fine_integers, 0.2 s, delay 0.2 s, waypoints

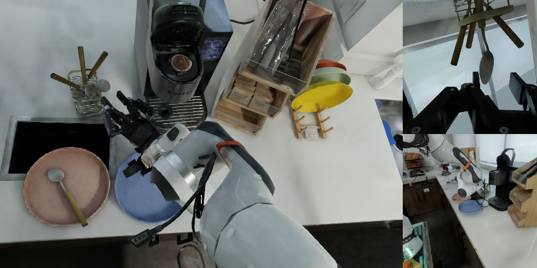R 673 215 180, 82 57 -9, -53 80 27, 42. Camera 300 201 864, 36 -27 -89, -10 -96 25
67289,21486,18020,-2823,16831,6649,4242

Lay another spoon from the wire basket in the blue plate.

67841,21573,17270,-2764,16867,6769,4217
